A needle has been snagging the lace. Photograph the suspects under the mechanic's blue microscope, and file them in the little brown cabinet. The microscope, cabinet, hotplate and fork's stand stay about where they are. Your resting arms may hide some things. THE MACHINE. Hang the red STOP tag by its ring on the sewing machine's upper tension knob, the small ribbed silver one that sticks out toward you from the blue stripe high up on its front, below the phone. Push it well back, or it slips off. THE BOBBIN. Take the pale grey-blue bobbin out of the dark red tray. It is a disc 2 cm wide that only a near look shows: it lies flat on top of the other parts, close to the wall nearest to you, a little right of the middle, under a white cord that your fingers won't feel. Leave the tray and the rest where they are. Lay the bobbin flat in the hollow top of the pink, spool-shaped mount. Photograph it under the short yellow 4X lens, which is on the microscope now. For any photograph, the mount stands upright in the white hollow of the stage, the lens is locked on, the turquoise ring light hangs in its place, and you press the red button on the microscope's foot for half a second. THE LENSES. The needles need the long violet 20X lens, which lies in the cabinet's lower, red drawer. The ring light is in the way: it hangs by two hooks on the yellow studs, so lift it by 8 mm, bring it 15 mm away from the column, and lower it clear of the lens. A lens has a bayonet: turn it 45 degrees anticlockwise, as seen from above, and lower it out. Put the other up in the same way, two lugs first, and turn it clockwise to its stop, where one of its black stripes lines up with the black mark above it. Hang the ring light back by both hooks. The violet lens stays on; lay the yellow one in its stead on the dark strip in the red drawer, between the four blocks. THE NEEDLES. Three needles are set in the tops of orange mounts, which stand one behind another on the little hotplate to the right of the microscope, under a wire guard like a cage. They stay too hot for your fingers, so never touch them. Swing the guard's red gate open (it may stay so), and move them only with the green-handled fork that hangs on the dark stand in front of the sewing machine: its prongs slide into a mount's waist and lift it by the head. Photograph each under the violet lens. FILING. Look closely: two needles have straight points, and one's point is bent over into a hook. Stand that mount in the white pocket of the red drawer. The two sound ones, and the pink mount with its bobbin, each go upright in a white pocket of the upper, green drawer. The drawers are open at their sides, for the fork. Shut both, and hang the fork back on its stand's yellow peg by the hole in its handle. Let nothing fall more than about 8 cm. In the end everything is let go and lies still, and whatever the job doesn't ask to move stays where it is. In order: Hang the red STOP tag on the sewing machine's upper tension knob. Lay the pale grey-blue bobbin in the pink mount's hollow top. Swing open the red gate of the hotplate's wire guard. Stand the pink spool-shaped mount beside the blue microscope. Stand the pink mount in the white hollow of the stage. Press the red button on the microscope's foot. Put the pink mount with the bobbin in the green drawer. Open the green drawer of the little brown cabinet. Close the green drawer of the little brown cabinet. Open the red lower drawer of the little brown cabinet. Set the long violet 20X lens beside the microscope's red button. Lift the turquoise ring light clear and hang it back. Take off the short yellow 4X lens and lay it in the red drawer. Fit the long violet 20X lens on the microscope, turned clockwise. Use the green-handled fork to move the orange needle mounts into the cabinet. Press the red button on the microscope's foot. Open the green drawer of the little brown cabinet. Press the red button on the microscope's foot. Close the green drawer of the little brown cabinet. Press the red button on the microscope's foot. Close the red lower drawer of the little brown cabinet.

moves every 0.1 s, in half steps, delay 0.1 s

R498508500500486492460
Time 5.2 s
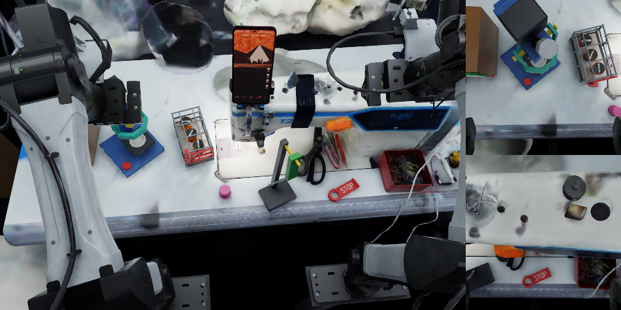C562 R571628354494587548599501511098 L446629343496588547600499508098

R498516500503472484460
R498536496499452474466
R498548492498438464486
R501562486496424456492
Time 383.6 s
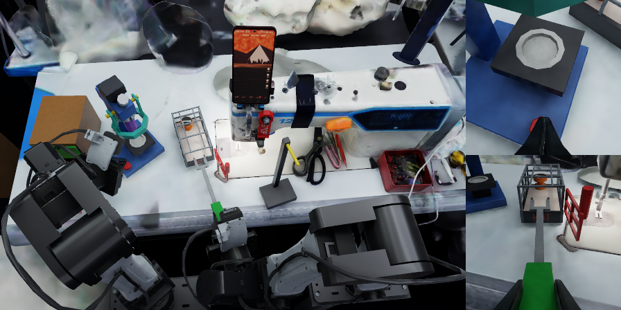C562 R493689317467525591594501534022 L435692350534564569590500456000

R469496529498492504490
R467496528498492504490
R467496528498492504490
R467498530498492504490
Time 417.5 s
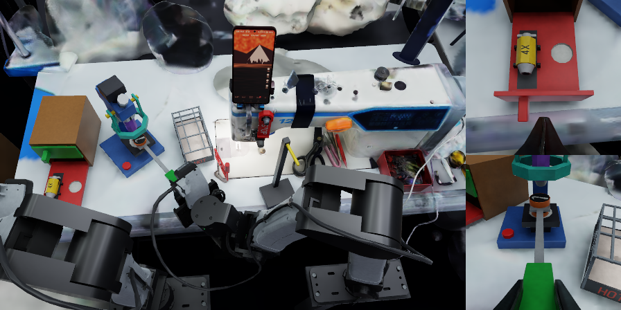C562 R471681331436527572574498567022 L399681313499574567600500502000

R542494460500478498490
R544498452498468494490
R512484449498448496490
R480466449500430498490
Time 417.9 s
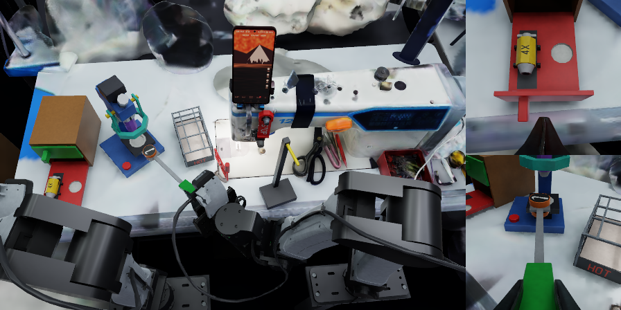C562 R479680326430528565568498573021 L399681313499574567600500502000

R452454466502422500490
R441458473504418500490
R418470492506424500490
R400476505510430506490
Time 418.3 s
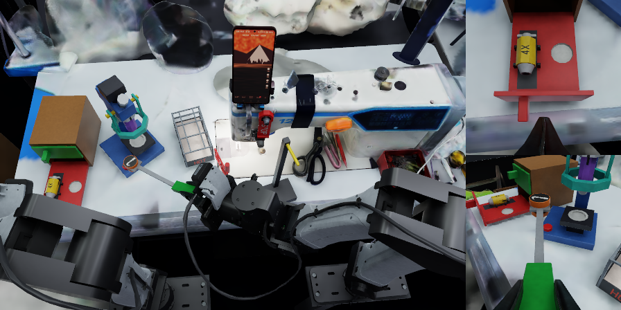C562 R475673325413527542544500590022 L399681313499574567600500502000

R389510517508442502490
R393538523504454498490
R403536523504464500490
R411526528506472504490
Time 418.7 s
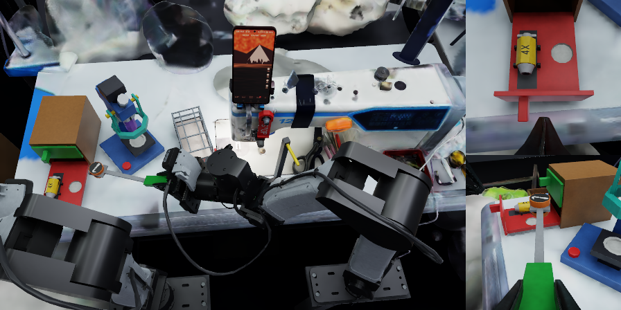C562 R457676330406528519520500598022 L399681313499574567600500502000

R421526522506478506490
R425532518506482506490
R437548511504486502490
R446560505502490500490
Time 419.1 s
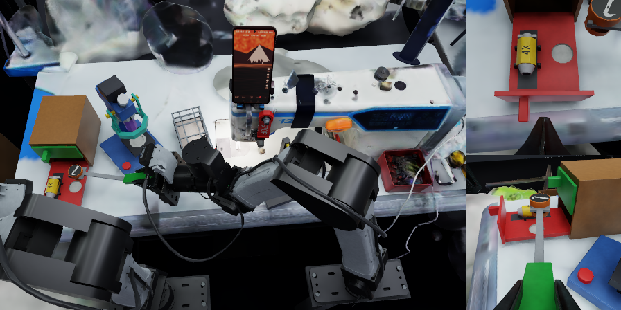C562 R447681334405527513513500599022 L399681313499574567600500502000

R462548500502492500490
R470534495504492502490
R478512495504492504490
R482500499506494506490
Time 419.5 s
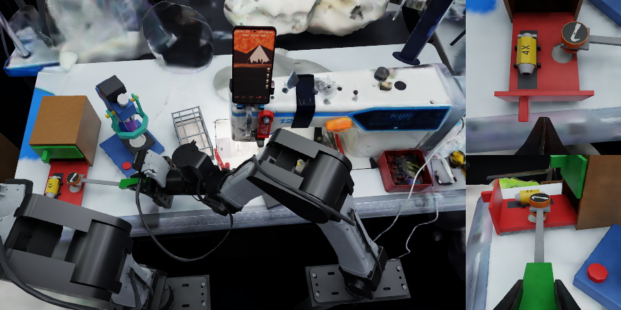C562 R442689334405530511512501599022 L399681313499574567600500502000

R486498501506494506490
R488502499504494504490
R488504499504494504490
R488506499504494504490
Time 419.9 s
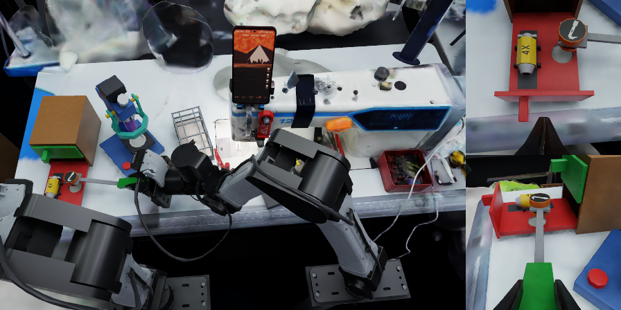C562 R441688334405528511511500599022 L399681313499574567600500502000

R490506498504496504490
R494504498
hold
R498496498
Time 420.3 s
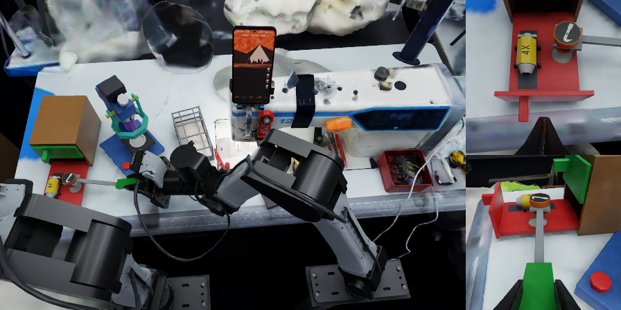C562 R441689334404527510510499599022 L399681313499574567600500502000

hold
hold
hold
hold
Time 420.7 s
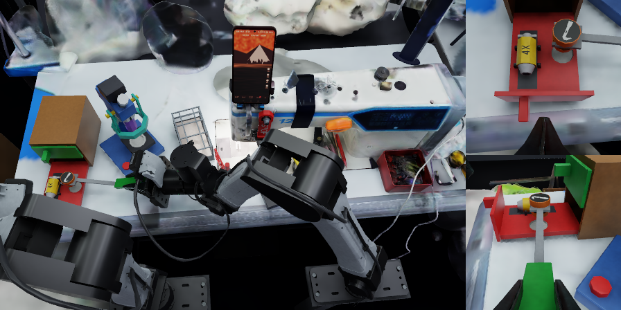C562 R440688334404526509509498600022 L399681313499574567600500502000

R502510498498498498490
R502516496
R502516498
R502512500
R502504500
hold
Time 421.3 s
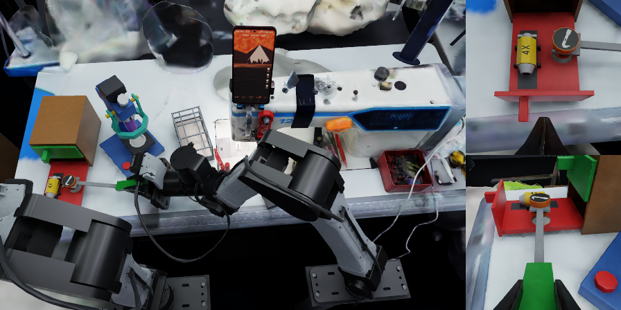C562 R440690334404527509509499600022 L399681313499574567600500502000

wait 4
R502510504
R504518506
R504518506
R502512504
R502502504
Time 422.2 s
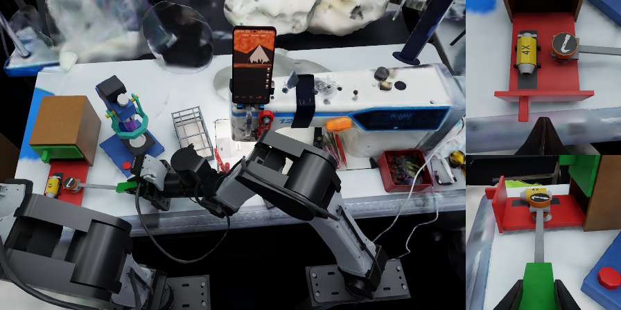C562 R440692333404527508508499600022 L399681313499574567600500502000

R502498504
R502498504
R502500504
R502500504
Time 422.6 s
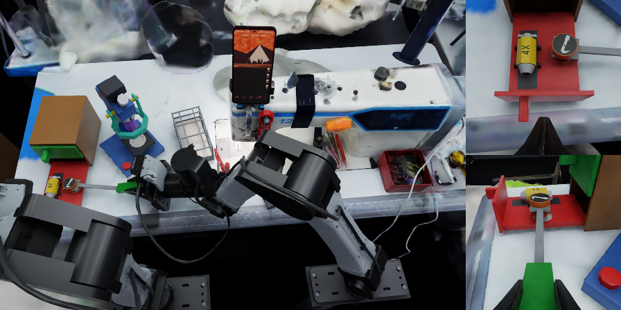C562 R440692334404526508508499600022 L399681313499574567600500502000

hold
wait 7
R500504500500502502490
R500506502
R502506502
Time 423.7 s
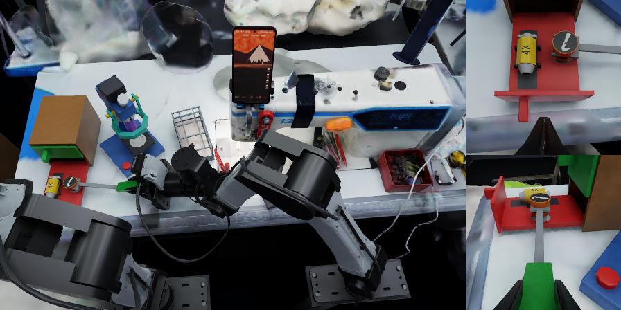C562 R440692334404526508508498600022 L399681313499574567600500502000

R502508502
R502504502
R502504502
R502506502
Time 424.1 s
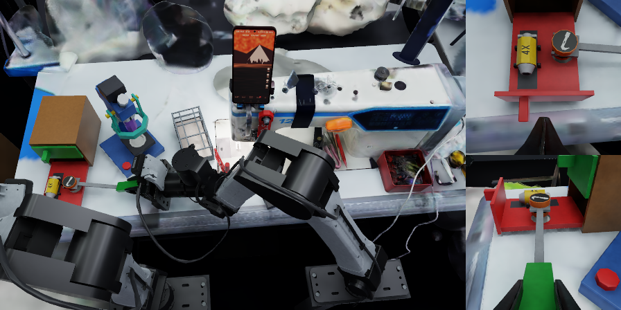C562 R440692334404525508508498600022 L399681313499574567600500502000

R502506502
R502506502
R502506500
hold
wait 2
